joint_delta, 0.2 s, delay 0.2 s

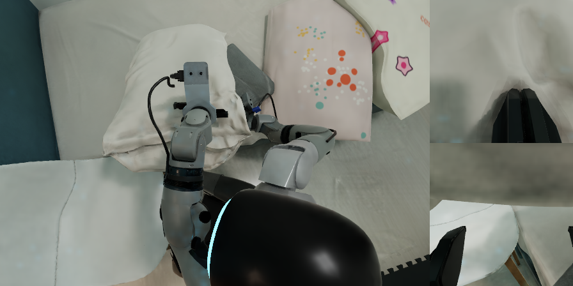R joints 29 -44 4 14 83 -40 60, 175 -284 648, 96 28 10, 29 -87 -39, 78. L joints -111 -20 -38 47 -75 57 13, 205 -286 781, 16 -75 -63, -96 -28 8, 0. Camera 105 -31 1261, 8 -29 -95, -96 -27 0

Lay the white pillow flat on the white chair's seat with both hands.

R501498488490487479495501 L522499492482497510512500
